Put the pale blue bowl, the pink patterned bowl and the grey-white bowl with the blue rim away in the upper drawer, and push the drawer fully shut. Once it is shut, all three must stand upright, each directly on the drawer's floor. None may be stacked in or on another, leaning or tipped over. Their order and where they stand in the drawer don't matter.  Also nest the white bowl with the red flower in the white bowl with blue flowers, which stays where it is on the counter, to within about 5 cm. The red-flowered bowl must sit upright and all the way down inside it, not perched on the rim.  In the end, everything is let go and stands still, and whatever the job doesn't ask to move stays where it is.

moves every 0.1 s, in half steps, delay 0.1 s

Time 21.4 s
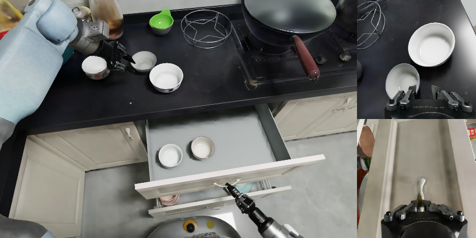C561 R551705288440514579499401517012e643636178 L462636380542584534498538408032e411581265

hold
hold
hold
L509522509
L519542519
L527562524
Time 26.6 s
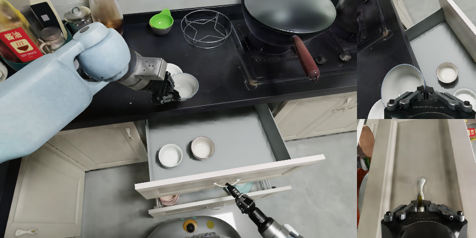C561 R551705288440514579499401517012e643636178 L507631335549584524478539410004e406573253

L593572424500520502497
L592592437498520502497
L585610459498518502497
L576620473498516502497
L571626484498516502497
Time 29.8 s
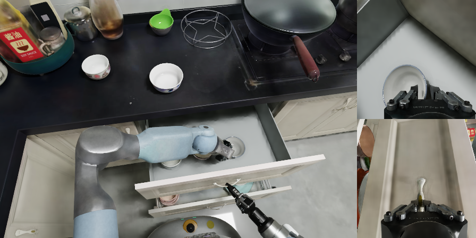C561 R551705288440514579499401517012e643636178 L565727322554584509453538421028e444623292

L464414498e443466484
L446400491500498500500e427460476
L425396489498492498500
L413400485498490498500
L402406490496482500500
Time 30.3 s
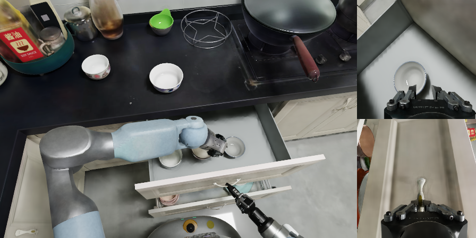C561 R551705288440514579499401517012e643636178 L552706321553584510456538418031e429614286

L404406492494476500500
L404404498494468498500
L402404504492464498500
L403406506490460497500e433442424
L403406512490456497500e443436422
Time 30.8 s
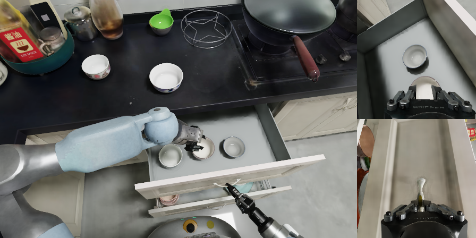C561 R551705288440514579499401517012e643636178 L527683322551584518481531407031e407602270

L397408518492454500500
L397410518492454500500
L394416528492458502500e492374407
L385420539494458504500e505378410
L381428553494458502500
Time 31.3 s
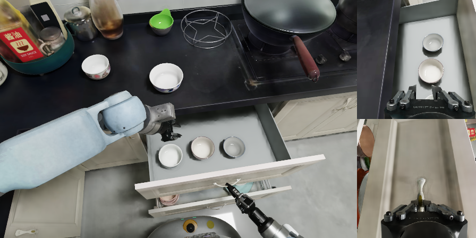C561 R551705288440514579499401517012e643636178 L502661326543586527518521404031e399581250

L382434559494462500500
L384446569492466500500
L383452577494468500500e523456479
L387460583496470500500e528462498
L386464587496472500500
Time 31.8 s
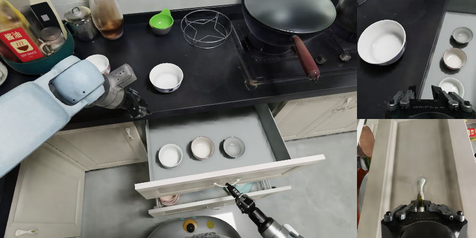C561 R551705288440514579499401517012e643636178 L471647344533588534548515414031e403566240

L388468587494474500500
L386470589496474500500
L386470589496474500500e547478543
L386470589496476500500e557478554
L384468587496476502500
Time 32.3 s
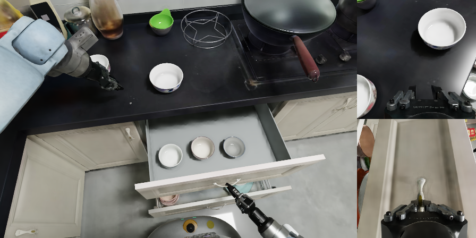C561 R551705288440514579499401517012e643636178 L445639365527590535564510424031e411563248

L387470585496474502500
L408478570496478502500
L428482556498484500500
L458490531500490500500e530506532
L481496513e519494511
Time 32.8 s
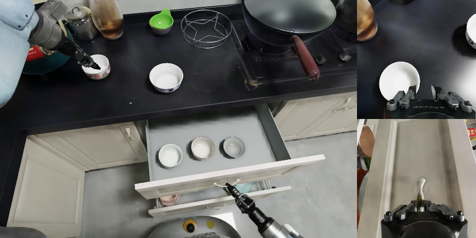C561 R551705288440514579499401517012e643636178 L426634379523590536575507435031e420565261

L494500502
hold
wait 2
L504520508
L509540517
L515562519
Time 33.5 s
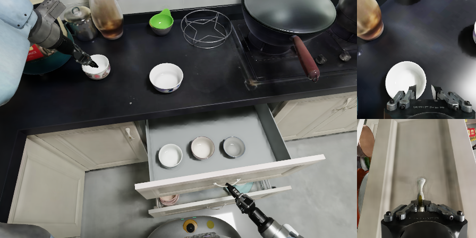C561 R551705288440514579499401517012e643636178 L425636381521590537576509435031e422565263

L519568521
L517556517e519512523
L513542511e523504519
L500522504
L496512500
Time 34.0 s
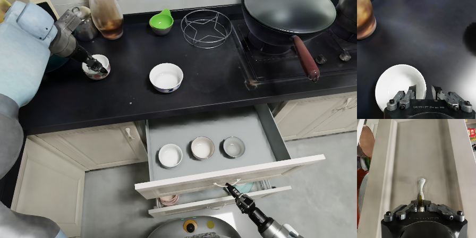C561 R551705288440514579499401517012e643636178 L429648385522590537576508435031e424569267

L500504498
hold
hold
L500500500500500500469
L500500500500500500469
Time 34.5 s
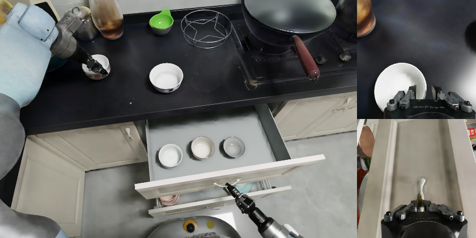C561 R551705288440514579499401517012e643636178 L429648385522591536576508435027e425569268

L500500500500500500478
Le516492505
Le520490505
L496500498
L498476500
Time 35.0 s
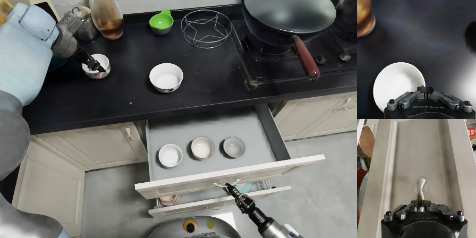C561 R551705288440514579499401517012e643636178 L429648385521591536575508435003e427568268

L500452500
L504422500
L510406497
L512416495
L512432493
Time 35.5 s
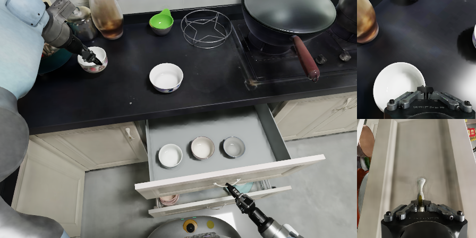C561 R551705288440514579499401517012e643636178 L430635383522591536575507435003e429564267

L506464494e524480495
L504484500e520488501
hold
L500496502
L500494502
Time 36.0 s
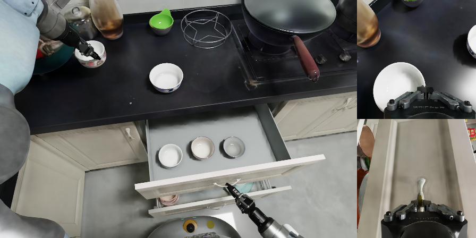C561 R551705288440514579499401517012e643636178 L431629382522591536576508435003e432561266

L502494502
L502494502
L502496502
hold
hold
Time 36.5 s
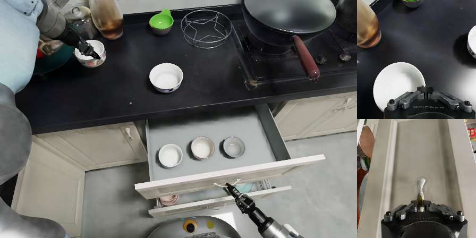C561 R551705288440514579499401517012e643636178 L431629382521591536576508435003e433561266

hold
R496500526 L529496490500510500498
R491500552 L557494477500520500498
R487500577 L599492462500532500498
R487500587 L623494453498540500498
R484500597 L635498448498542500498
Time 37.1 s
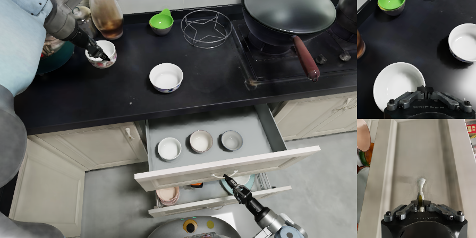C561 R549705301440514579499401517012e643646184 L448627376528590532561508421003e435556262

R484500603 L636504446500542500498
R484500605 L630512446500542500498
R484500605 L630516446498544500498e500496496
R484500605 L605518456498534502498e492506504
R483500607 L588514467498526498498
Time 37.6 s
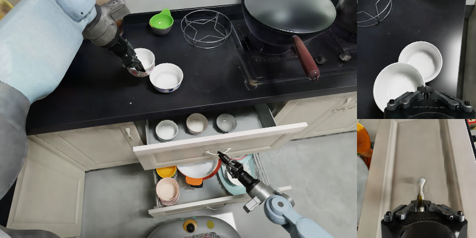C561 R544705327440514578499401517012e639663198 L479629364537591520530509405003e439552259

R484500605 L543510483500514498498
R484500605 L514508493
R484500591 L498504500
R487500577 Le484510503
R491500556 Le482512505
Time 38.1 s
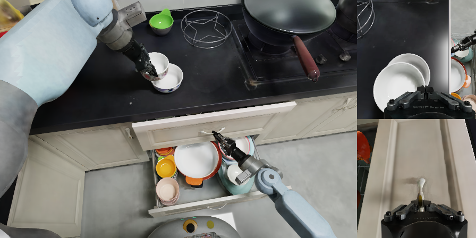C561 R541705348440514579499401517012e633676212 L485630362538591518524509403003e438552260

R493500544
R497502524
R497500510
hold
hold
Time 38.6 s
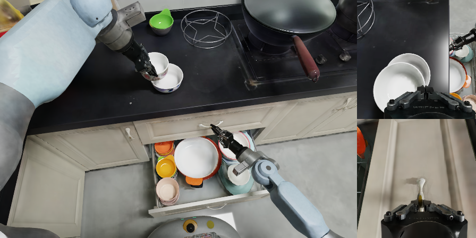C561 R540705355440514578499401516012e630680218 L485630362539591518524509403003e437553260

hold
R500502502 L524504505
R500500504 L547508511
R500500504 L559530512
R500500504 L551548511
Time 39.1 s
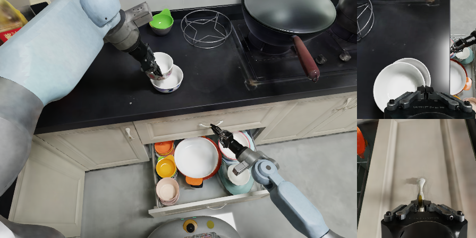C561 R540705355440514579499401516012e630680218 L490631363539591518524509403003e438554262

R500500504 L526562504e489528523
R498500506 L512566499e477530521
R498500506 L504550496
R500500504 L502536496
R500500500 L500500500
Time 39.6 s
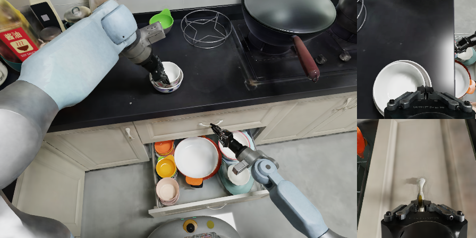C561 R540705356440514579499401517012e630680219 L495645364538591518524508403003e437559266

L500500500
R500500498
R502500496
R502500496
R502500498
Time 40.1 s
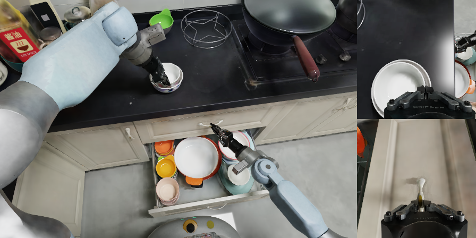C561 R540705356440514579499401517012e630680219 L495645364539591517524508403003e437559266

R502500502
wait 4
R502500500500500500522 L500500500500500500514
R502500500500500500522 L500500500500500500512
R502500500500500500518 L500500500500500500510
R500500498500500500505
R511496483 L494480498
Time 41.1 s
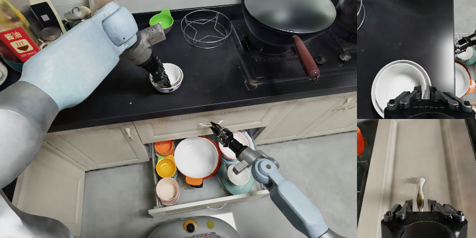C561 R540705356440514579499401517032e630680218 L495645364539591518524508403014e437559266

R524494467 L490460495
R537494450 L483440489
R542492440 L477436481
R537492446 L468440462e471476456
R529494454 L463448446e461474444
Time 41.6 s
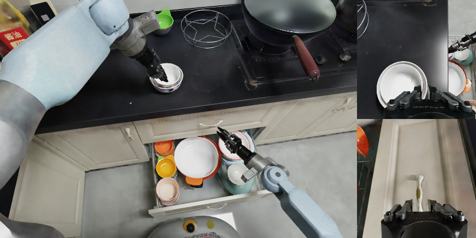C561 R548703347440513579499401516032e636673211 L492634360539591518524509403014e435555261

R514496473 L471462444
R503500488 L477472453
R496498498 L486490473
L495498490
L498506496
